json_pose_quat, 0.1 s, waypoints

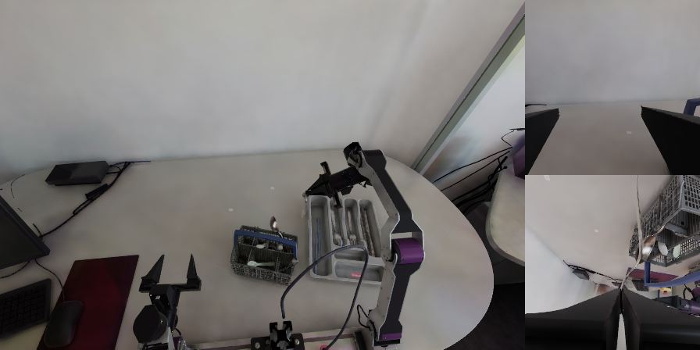R 399 -147 283, 5 84 -54, -98 -5 -17, 3. L 236 284 224, 100 -6 3, -6 -100 -2, 87. Camera -56 38 906, 66 -4 -75, -8 -100 -2
{"right": {"position": [0.399, -0.147, 0.283], "rotation": [0.380, -0.662, 0.575, 0.293], "gripper": 0.003}, "left": {"position": [0.236, 0.284, 0.224], "rotation": [0.016, 0.697, -0.026, 0.717], "gripper": 0.087}}

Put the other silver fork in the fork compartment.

{"right": {"position": [0.398, -0.157, 0.263], "rotation": [0.384, -0.707, 0.551, 0.223], "gripper": 0.000}}
